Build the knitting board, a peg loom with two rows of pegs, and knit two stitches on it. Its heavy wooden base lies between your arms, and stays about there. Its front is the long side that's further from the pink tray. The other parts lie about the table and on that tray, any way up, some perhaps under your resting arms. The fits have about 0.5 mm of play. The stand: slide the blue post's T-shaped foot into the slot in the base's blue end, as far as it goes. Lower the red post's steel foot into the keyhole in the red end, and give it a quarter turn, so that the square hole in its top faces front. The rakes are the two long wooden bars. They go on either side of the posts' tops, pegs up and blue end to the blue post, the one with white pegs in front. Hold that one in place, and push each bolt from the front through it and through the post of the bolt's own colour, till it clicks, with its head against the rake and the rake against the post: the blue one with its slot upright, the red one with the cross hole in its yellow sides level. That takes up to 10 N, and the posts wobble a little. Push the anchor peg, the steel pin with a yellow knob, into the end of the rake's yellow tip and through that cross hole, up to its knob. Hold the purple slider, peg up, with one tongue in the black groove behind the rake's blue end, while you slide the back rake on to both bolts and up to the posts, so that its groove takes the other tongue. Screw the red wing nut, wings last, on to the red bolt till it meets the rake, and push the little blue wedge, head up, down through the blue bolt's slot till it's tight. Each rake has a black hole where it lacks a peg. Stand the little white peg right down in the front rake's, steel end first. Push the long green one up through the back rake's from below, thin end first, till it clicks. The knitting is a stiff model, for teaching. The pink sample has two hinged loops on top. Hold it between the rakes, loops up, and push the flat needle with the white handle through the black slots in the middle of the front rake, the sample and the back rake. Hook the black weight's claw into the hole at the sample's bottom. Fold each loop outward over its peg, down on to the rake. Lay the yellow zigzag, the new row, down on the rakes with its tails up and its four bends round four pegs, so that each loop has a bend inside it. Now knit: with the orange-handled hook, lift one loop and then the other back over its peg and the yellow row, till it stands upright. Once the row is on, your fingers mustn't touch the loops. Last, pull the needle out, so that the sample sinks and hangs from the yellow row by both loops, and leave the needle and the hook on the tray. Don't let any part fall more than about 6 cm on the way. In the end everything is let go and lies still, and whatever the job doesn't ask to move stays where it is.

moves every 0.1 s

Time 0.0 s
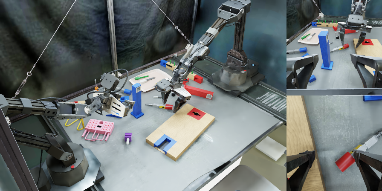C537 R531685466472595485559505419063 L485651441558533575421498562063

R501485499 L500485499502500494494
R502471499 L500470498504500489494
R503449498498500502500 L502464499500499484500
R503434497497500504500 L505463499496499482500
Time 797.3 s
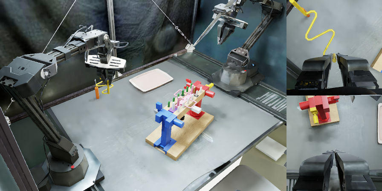C537 R585619498467590472562499421000 L467643455505597523403499524007

R498500500 L532479503501515499495
R498500500 L532480502501514499495
R498500500 L535479501501516498495
R498500500 L531482500501514498495
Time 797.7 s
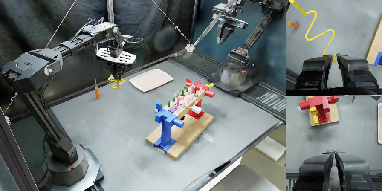C537 R585619498467590472562499421000 L477638455509597522409499542006

R498500500 L532482498501515498495
R498500500 L535480496501517499495
R498500500 L530482496501515498495
R498500500 L532483493501515498495
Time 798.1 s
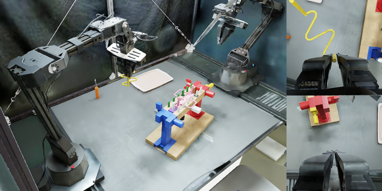C537 R585619498467590472562499421000 L487633454513597519418500558006

R498501499 L535482492501517498495
R498500499 L529484493501514498495
R498500500 L531484491501515498495
R498500500 L534483489501517498495
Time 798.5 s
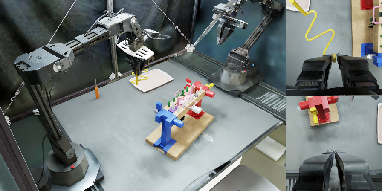C537 R585620498467590473562499421000 L497630451516597516430500572006

R498500500 L528485490501514498495
L531486487501515498495
L534485485501517497495
R498500499 L527487488501514497495
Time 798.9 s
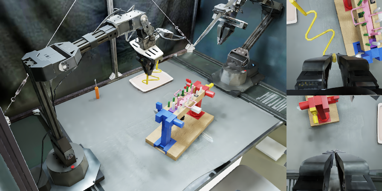C537 R585620498467590473562499421000 L507627446520597513445500584006

L529487484501515497495
L532486482502518497495
L526488485501514498495
L528491481501515498495
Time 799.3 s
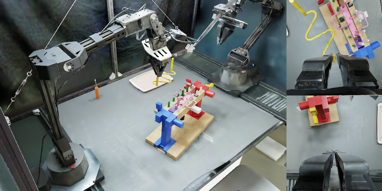C537 R584620498467590473562499421000 L516625441522597509461500592006

L529490480501516497495
L525491483501514497495
L523493482501513497495
L519495485501512497495
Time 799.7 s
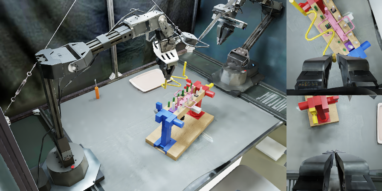C537 R584620497467590473561499421000 L523625435524597505477500597006

L518495485501511497495
L517495487501509497495
L513494491501507497495
L510496494501505497495
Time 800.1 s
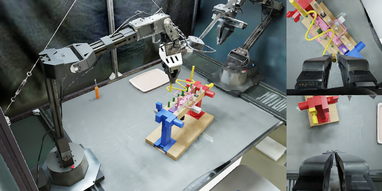C537 R584620497467590473561499421000 L527626431524597503486500599006

L509498495501504496495
L508499494501503497495
L506501493500503498495
L505502493500503498495
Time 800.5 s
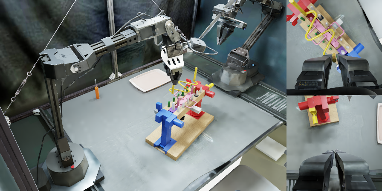C537 R584620497467590473561499421000 L529627430525597503489500599006

L505503494500504498495
L504501495500503498495
L503498496
L503496497
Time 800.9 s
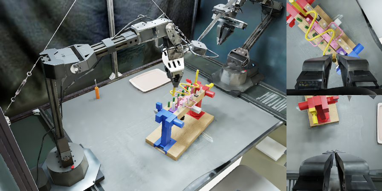C537 R584620497467590473561499421000 L530629429526597503491500600006

L502496497
L502496498
L502496497
L502496497
L502495497
L502495498
L502495498
L502495498
L502495497
L502495498
L502495497
L503498498
L503501498
L503500498
L503501498500502498495
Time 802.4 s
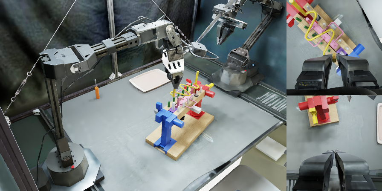C537 R584620497466590473561499421000 L530630429526597503491500600006

L503503498500502498495
L503501497500502498495
L503498498
L502497498
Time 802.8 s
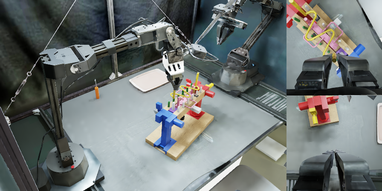C537 R584620497466590473561499421000 L530631429526597502492500600006

L502496498
L502496498
L502496498
L503496498
L503496498
L502496498
L502496498
L502496498
L502496498
L502495498
L502497498499500497495
L502498499500500497495
L501500499
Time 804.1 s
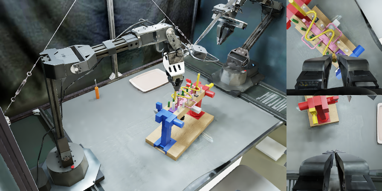C537 R584620497466590473561499421000 L531632429527596501493501600006

L501501499
hold
L499496500
L499495499
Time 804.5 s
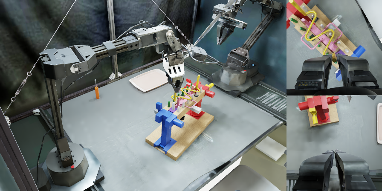C537 R584620497466590473561499421000 L531634429527596501493501600006

L499495499
L499495500
L500494500
L500495499
L499495500
L500494500
L499494500
L500494499
L500494500
L500494500
L499497500
L499500500
L499501500
L499501500
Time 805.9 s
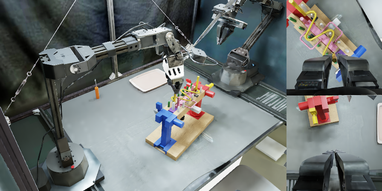C537 R584620497467590473561499421000 L531635429527596501493501600006

L499502500
L499501500
hold
L500496499
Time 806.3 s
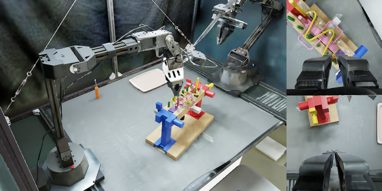C537 R584620497467590473561499421000 L531637429527596501493501600006

L499495500
L500494500
L500496500
L500496500
L500496500
L500497500
L500497500
L500496500
L500497500
L500496500
L500496500
L500496500
L500497500
L500500500
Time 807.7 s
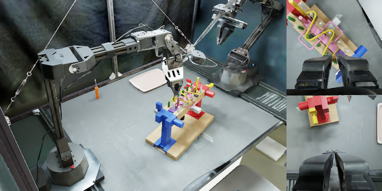C537 R584620497467590473561499421000 L531637429528596502493500600006

L500503500
L500505500
L500505500
L500506500
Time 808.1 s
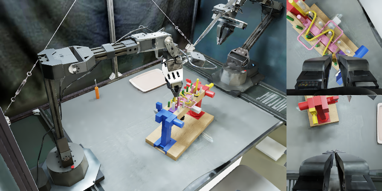C537 R584620497467590473561499421000 L531639429528596502493500600006

L500504500
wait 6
L500500501
hold
L501500501500500501518
